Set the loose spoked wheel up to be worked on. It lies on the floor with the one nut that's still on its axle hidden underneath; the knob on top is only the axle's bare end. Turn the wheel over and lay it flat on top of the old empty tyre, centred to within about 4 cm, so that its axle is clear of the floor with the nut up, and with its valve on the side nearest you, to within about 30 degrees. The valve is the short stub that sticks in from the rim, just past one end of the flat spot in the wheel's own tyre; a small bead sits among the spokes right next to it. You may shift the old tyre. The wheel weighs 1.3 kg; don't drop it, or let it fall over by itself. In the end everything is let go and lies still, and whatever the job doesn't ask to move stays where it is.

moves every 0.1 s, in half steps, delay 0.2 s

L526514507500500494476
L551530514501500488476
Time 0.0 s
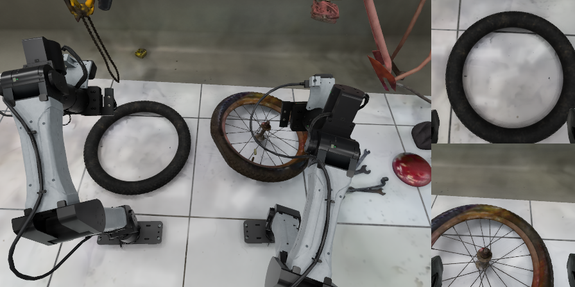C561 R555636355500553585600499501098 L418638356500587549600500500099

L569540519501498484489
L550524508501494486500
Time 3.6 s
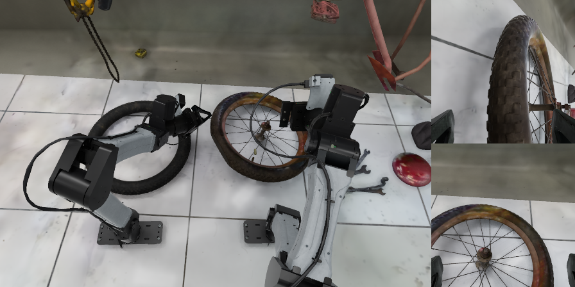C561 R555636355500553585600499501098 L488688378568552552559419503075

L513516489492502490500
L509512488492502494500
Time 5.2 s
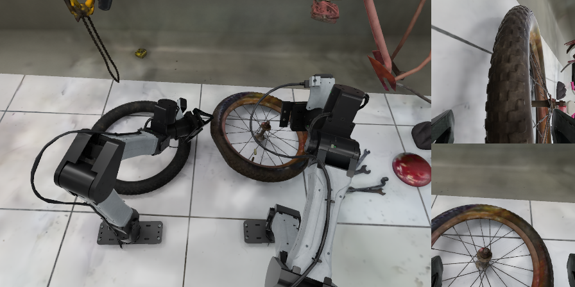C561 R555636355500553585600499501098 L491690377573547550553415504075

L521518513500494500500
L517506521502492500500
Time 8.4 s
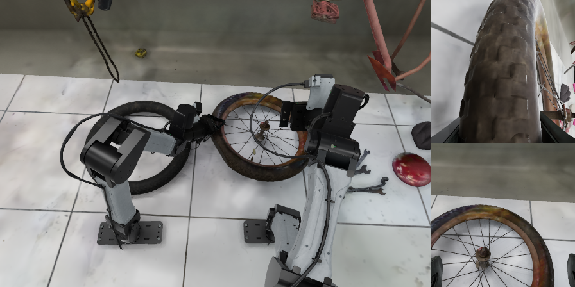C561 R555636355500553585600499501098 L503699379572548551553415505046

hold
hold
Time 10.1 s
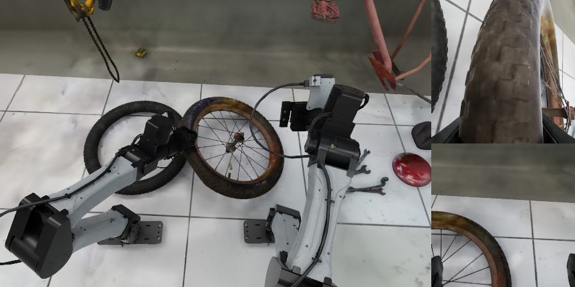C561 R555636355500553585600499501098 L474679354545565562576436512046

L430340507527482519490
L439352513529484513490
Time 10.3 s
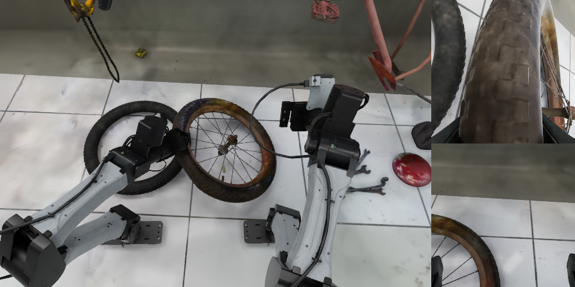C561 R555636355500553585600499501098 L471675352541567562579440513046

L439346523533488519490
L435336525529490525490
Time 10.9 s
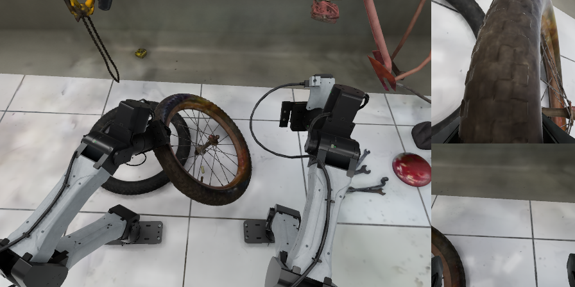C561 R555636355500553585600499501098 L458659349523576561591462513046

L482358549531506519490
L494352554529510521490
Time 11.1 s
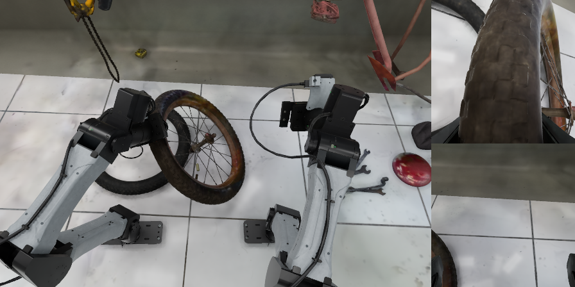C561 R555636355500553585600499501098 L456652350517579560595471511046

L509346562529518525490
L523350565529526523490
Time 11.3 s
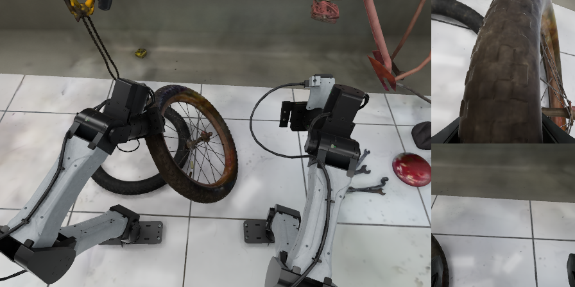C561 R555636355500553585600499501098 L455648353513580558598479507046

L537358562529530519490
L550366556529534515490
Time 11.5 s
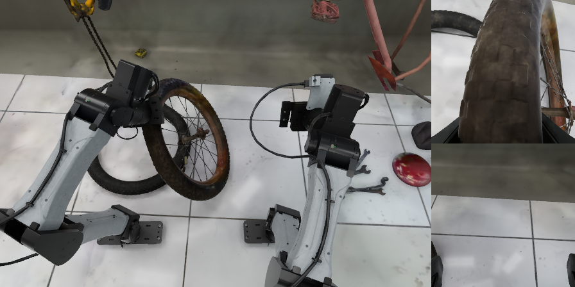C561 R555636355500553585600499501098 L456642357508582556599490500046

L558372547530538511490
L568376537530540507490
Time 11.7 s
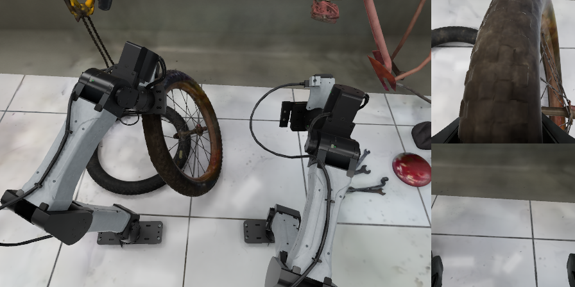C561 R555636355500553585600499501098 L458637362505583555600501490046

L573382523530542501490
L575386515530544497490
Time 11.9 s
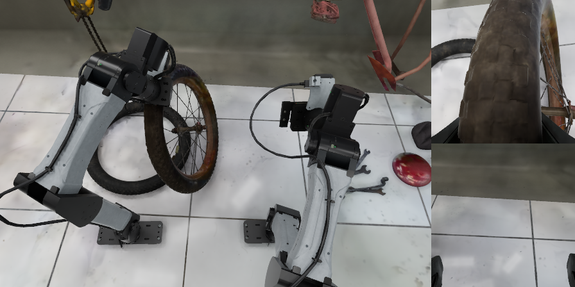C561 R555636355500553585600499501098 L462634365504584554597510478046

L554398506529530489490
L548406496527528487490
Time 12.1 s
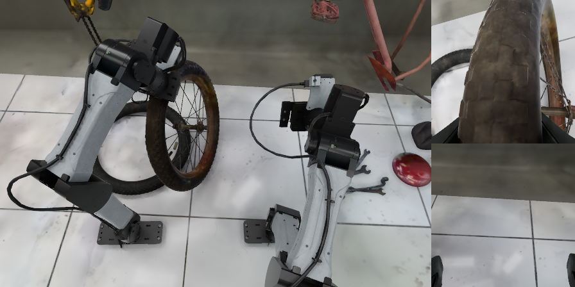C561 R555636355500553585600499501098 L468630367506584555593515466046

L545414488525526487490
L547416486523528489490
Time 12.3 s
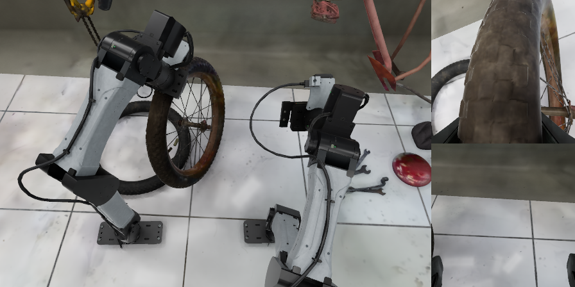C561 R555636355500553585600499501098 L471628367509583555590517459046

L536420490523520485490
L532424489523516483490
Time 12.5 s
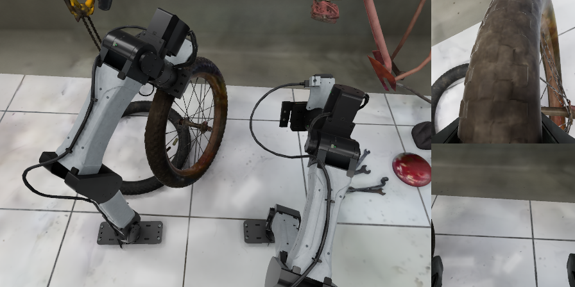C561 R555636355500553585600499501098 L474627366511583554585520452046

L527424487523512481490
L527424487523512481490
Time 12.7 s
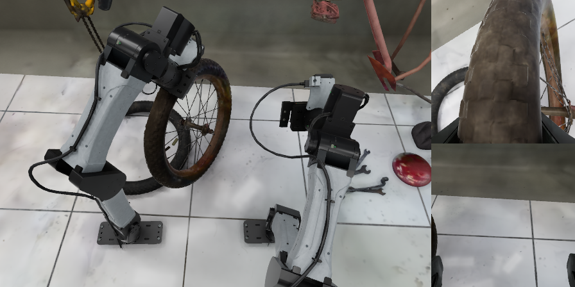C561 R555636355500553585600499501098 L476627366512583554582522448046

L525426487523512481490
L523428487521512483490
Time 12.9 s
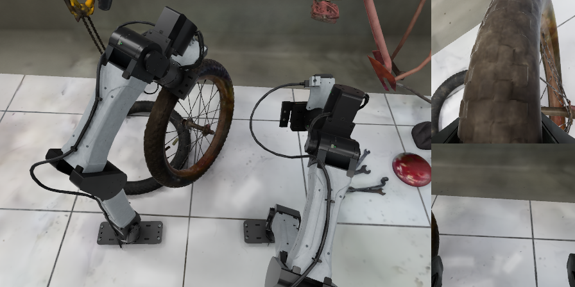C561 R555636355500553585600499501098 L478626365514583554580523445046

L523428485521512483490
L523428487521512481490
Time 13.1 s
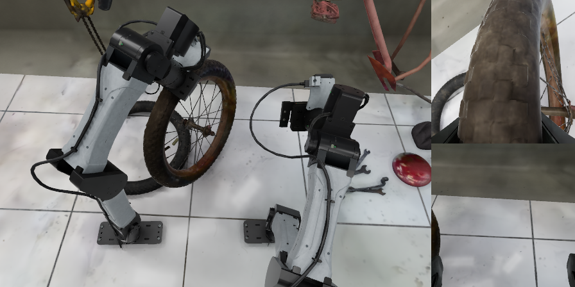C561 R555636355500553585600499501098 L479625364514583554578524442046

L518428491521508479490
L512430493519502479490
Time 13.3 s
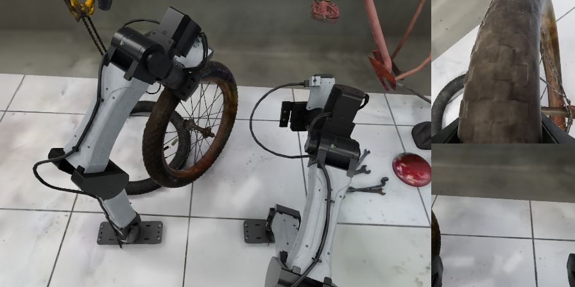C561 R555636355500553585600499501098 L480625363515583554575525439046

L510432494519500477490
L508434494519498477490
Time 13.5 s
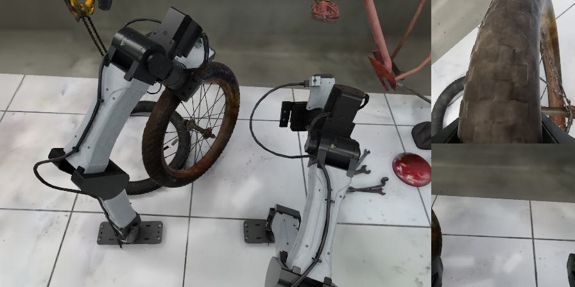C561 R555636355500553585600499501098 L481625363516583553574525438046

L506434496519498477490
L506434496519498479490
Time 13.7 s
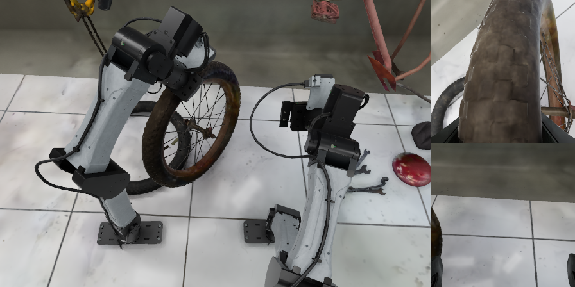C561 R555636355500553585600499501098 L481625363516583553574525438046

L506436496519498479490
L504446496515498481490
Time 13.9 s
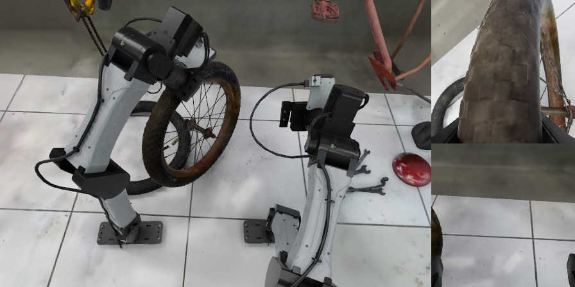C561 R555636355500553585600499501098 L481623363518582555574525438046

L500466494509498486490
L494478490504498492490
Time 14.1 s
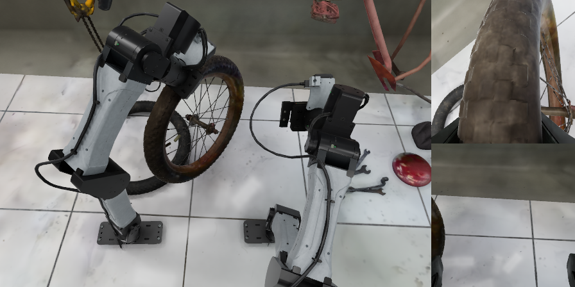C561 R555636355500553585600499501098 L482619364521578558576525439046

L492486490
L492486492
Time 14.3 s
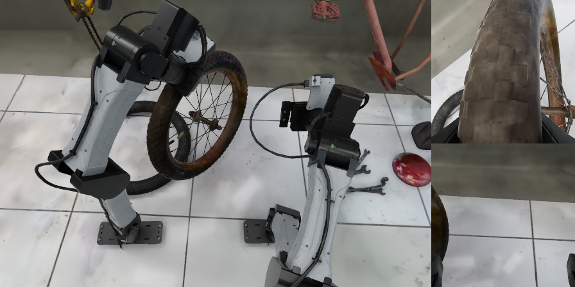C561 R555636355500553585600499501098 L483618364522578559576524440046

L494488492
L496494496
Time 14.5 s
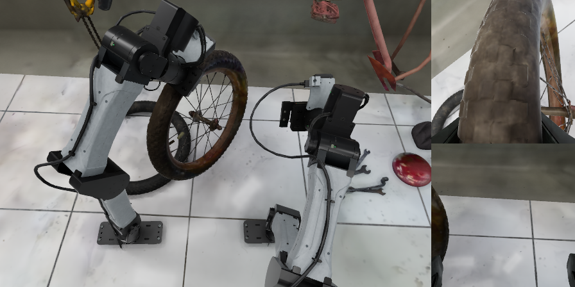C561 R555636355500553585600499501098 L482617363523577560576524440046

hold
hold
